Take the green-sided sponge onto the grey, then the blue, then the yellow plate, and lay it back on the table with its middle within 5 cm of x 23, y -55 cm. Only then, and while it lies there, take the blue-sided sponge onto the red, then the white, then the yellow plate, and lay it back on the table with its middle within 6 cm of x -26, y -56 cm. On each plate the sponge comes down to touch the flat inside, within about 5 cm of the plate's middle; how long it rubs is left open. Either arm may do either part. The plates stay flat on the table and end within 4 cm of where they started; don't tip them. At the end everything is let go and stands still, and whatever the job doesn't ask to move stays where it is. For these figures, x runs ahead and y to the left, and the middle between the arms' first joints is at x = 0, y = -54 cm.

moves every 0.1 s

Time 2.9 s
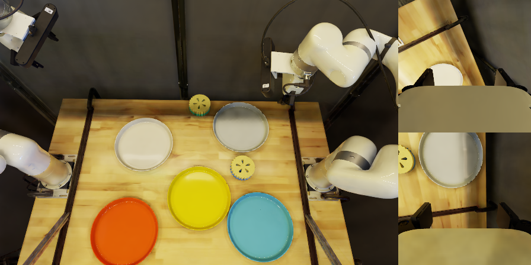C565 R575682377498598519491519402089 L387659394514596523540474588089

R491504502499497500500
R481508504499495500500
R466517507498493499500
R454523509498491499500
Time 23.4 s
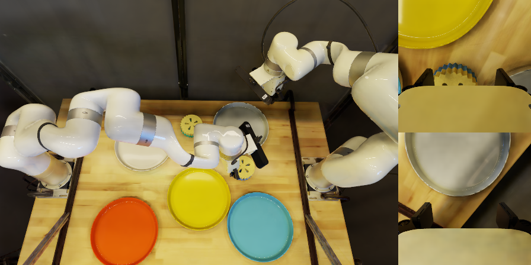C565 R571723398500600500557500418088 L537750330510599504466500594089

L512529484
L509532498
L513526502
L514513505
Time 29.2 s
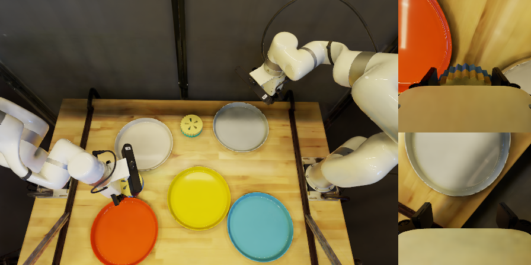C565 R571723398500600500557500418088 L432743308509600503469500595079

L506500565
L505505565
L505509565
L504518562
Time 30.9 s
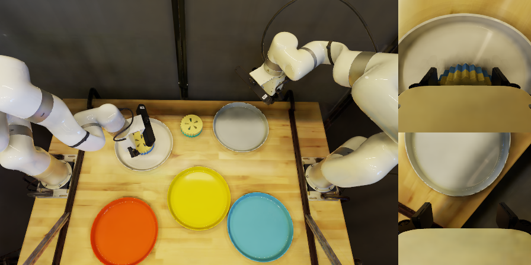C565 R571723398500600500557500418088 L437758356508600502467501594079

L523469483
L536467472
L545473465
L548480461
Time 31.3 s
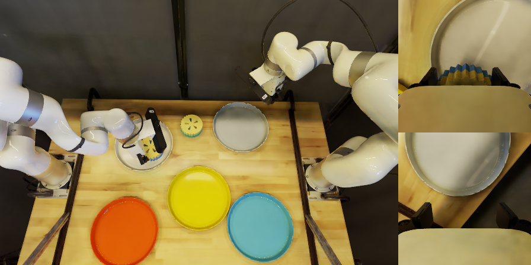C565 R571723398500600500557500418088 L451746342509600503466500594079

L548488459
L549493458
L549498457
L549501458
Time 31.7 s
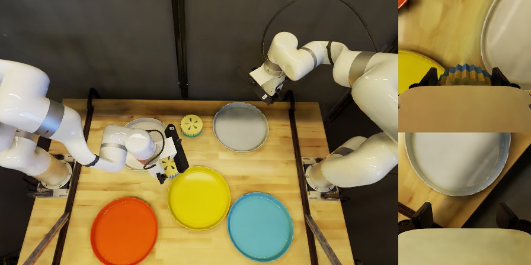C565 R571723398500600500557500418088 L469743326510599503466501594079

L548506458
L548510458
L546518459
L545524461
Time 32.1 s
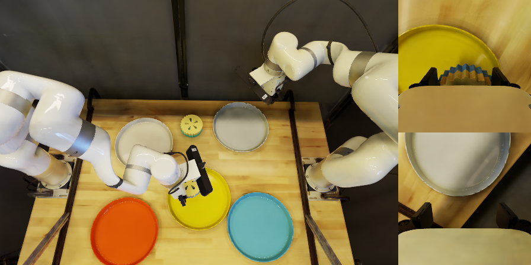C565 R571723398500600500557500418088 L488747308510599503467501594079

L531531472
L519534483
L507525493
L502515498
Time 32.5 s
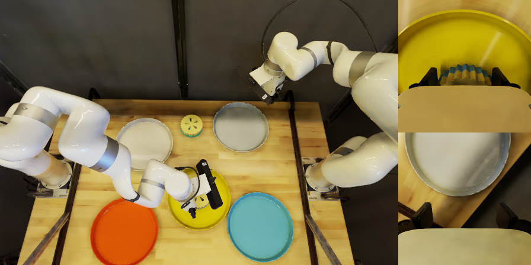C565 R571723398500600500557500418088 L497760299510599503467500594079

L501505500
L500502500
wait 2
L499498500
L499494500
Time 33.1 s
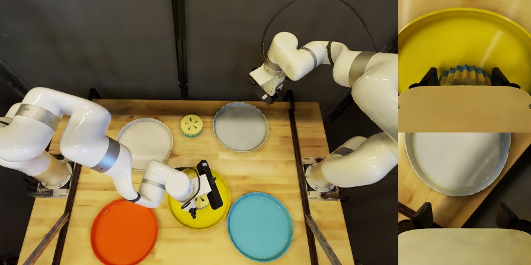C565 R571723398500600500557500418088 L497760299510600503467500594079

L499482495
L500472489
L498468466
L495470447
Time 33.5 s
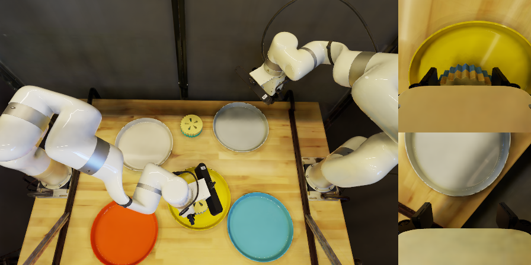C565 R571723398500600500557500418088 L495751293509600503466500594079

L493481436
L493491434
L491506435
L492515437
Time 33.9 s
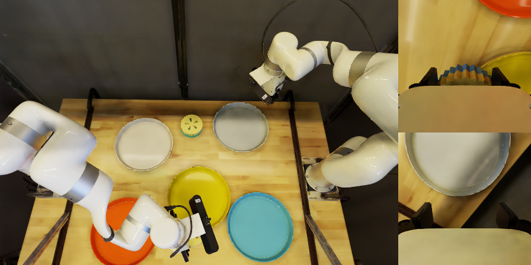C565 R571723398500600500557500418088 L490748262510599503466501594079

L494528458
L497535476
L498529492
L498519497
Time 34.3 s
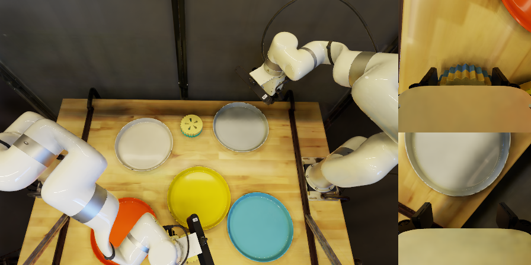C565 R571723398500600500557500418088 L488759253509600503467500595079

L501508500
L500503500
hold
hold
hold
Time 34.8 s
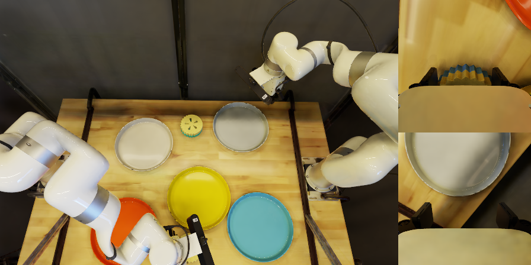C565 R571723398500600500557500418088 L489761253510599503467500594079

L501499500501500500514
L501499500501500500510
L500500499500500500508
hold
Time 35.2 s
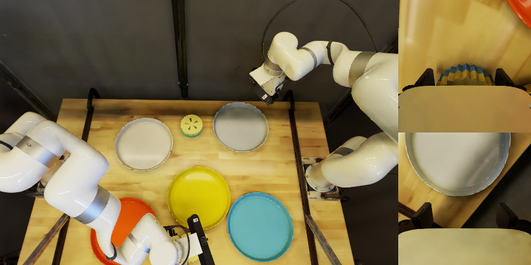C565 R571723398500600500557500418088 L489761253510599503467500594088

hold
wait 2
L494494498
L488489496
L490471496
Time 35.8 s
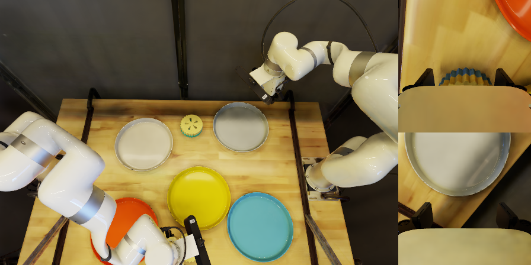C565 R571723398500600500557500418088 L485758252509600504467499594088

L494457498
L483451493498500500500
L468455490498500502500
L456468489498500504500
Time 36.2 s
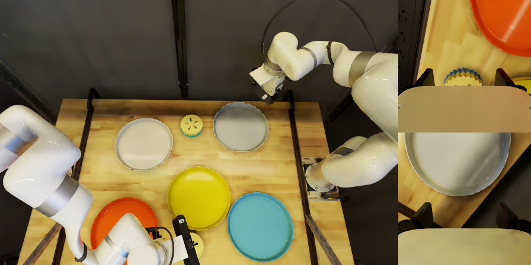C565 R571723398500600500557500418088 L475740249506600502467500594088

L452479488497500504500
L459490492498500504500
L471495495499500504500
L486498498
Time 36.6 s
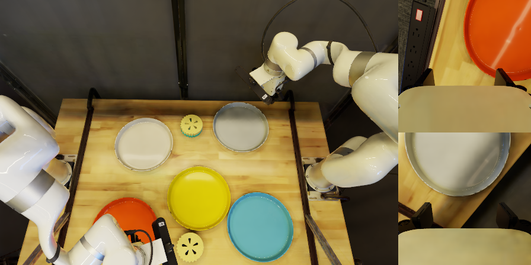C565 R571723398500600500557500418088 L460736246500600500467500594088

L497499499
hold
hold
hold
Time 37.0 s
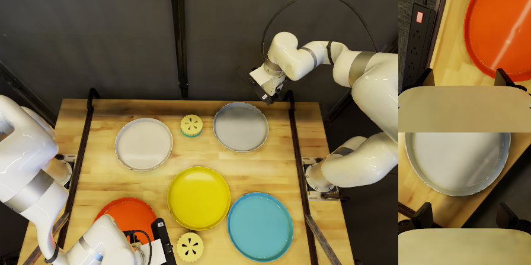C565 R571723398500600500557500418088 L459736246500600500467500594088

hold
hold
hold
hold
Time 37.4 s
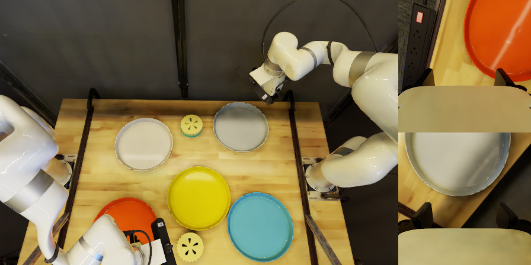C565 R571723398500600500557500418088 L459736246500600500467500594088

hold
hold
hold
hold
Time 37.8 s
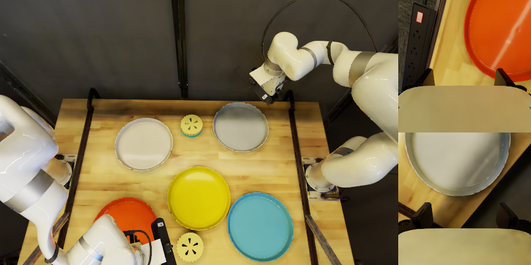C565 R571723398500600500557500418088 L459736246500600500467500594088

done
